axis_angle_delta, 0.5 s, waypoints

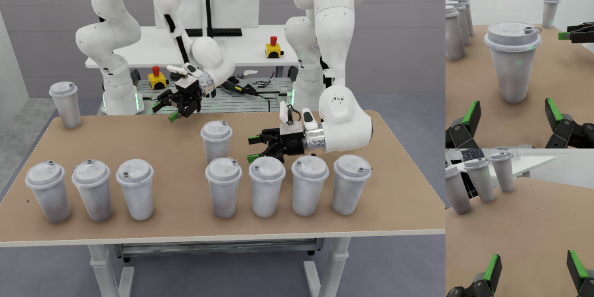R 382 -188 77, 67 -70 -25, -72 -69 0, 81. L 595 80 78, -12 -96 -26, -99 13 0, 81. Camera 1487 -26 729, -81 3 -58, 4 100 0

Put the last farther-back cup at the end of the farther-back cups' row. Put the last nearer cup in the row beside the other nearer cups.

right position: -3.9 -11.6 0.1; rotation: 0.00 0.00 -1.00 31.2; gripper: 8.1
left position: 0.0 0.0 -0.1; rotation: 0.97 -0.20 -0.17 0.1; gripper: 8.1
